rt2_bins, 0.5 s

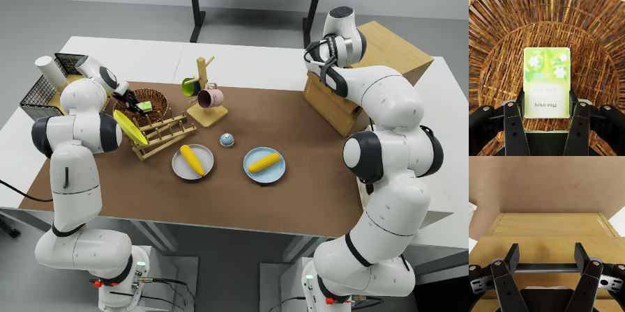R 726 -391 254, 14 -20 -97, 83 56 0, 72. L 734 494 41, 15 -37 -92, -92 -39 1, 50. Camera -143 -47 998, 54 3 -84, 7 -100 0

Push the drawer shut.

0 130 125 128 128 128 128 46 128 128 121 128 128 128 228
